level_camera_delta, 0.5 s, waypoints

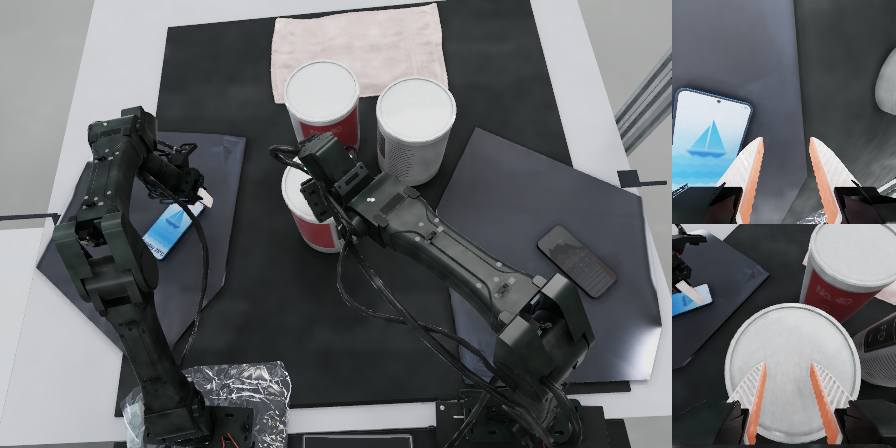R -80 729 374, -36 75 56, 84 0 54, 41. L -356 868 412, 32 95 -4, 93 -32 -20, 42. Camera 957, -7 92 38, 100 8 0

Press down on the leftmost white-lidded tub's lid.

R492526525500511499499 L423508479510540534499
